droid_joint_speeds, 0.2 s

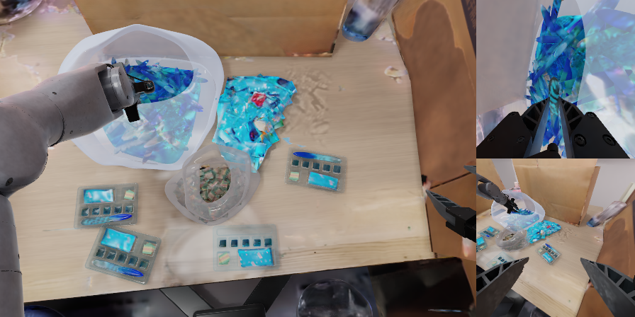R joints 13 57 -8 -129 53 31 50, 251 -394 330, 74 31 -59, 40 -92 2, 82. L joints -3 -79 64 -51 -74 13 -9, 655 194 88, 58 0 -81, -80 -16 -57, 14. Camera 94 -31 848, 41 -4 -91, -10 -99 0

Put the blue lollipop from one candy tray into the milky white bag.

[0.00, 0.00, 0.00, 0.00, 0.00, 0.00, 0.00, 0.01, 0.10, -0.03, 0.00, 0.10, 0.00, -0.03, 0.00, 0.88]
